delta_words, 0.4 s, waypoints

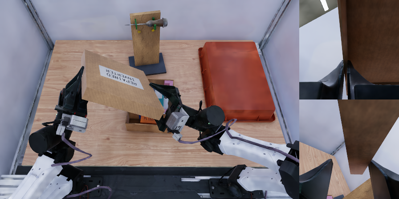R -8 614 380, -90 -35 24, 43 -73 53, 60. L -184 495 379, 47 -73 50, 85 53 -2, 4. Camera 947, -1 86 51, 100 1 0

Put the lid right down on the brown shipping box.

R left 2 up 15 away 4 tipaway 1 cw 1 tipleft 2 open 1 L right 0 tipaway 0 close 4
